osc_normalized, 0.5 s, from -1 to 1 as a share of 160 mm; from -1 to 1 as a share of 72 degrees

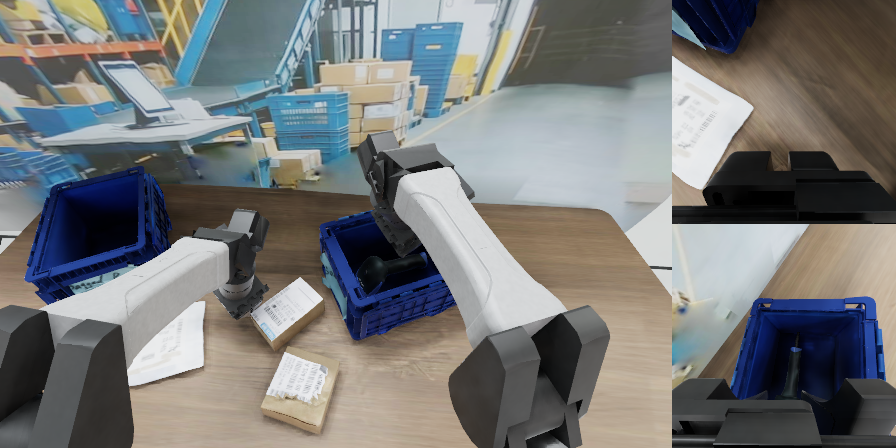R 513 -123 144, 45 -40 -80, -85 -47 -24, 50. L 424 171 24, 30 29 -91, 72 -70 2, 0. Camera 100 -10 607, 70 1 -71, 1 -100 -1

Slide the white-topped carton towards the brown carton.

[-0.203, 0.075, 0.319, 0.039, -0.074, 0.053, -0.22, 0.019, 0.018, 0.077, -0.001, -0.004, -0.002, 1.00]
